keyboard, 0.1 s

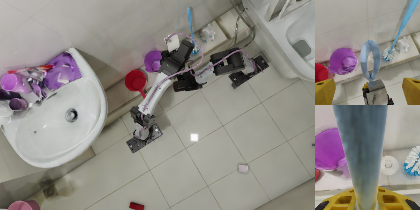R -90 1408 346, -42 58 70, 88 6 48, 13. L -100 1147 369, -16 77 62, 97 0 24, 72. Camera 1665, -16 98 9, 99 16 0

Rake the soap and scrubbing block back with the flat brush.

R> a1 r1 x13 L> d2 f3 x5
